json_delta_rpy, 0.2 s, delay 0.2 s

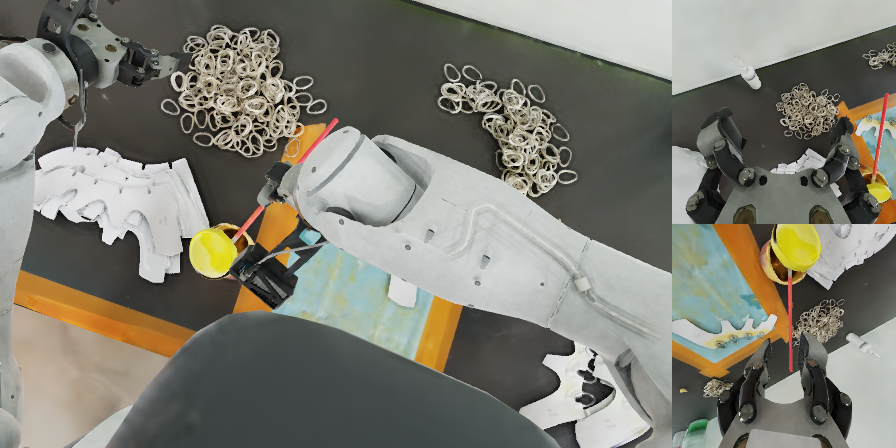R 333 132 148, 0 36 -93, 26 90 35, 37. L 453 362 208, 77 -18 -61, -24 -97 -2, 120. Camera 181 7 1038, 16 7 -98, 38 -92 0

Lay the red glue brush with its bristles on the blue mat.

{"right": {"position": {"x": -1.1, "y": 3.4, "z": -3.5}, "rotation": {"roll": 0.2, "pitch": 0.2, "yaw": -0.1}, "grip": 0.30}}
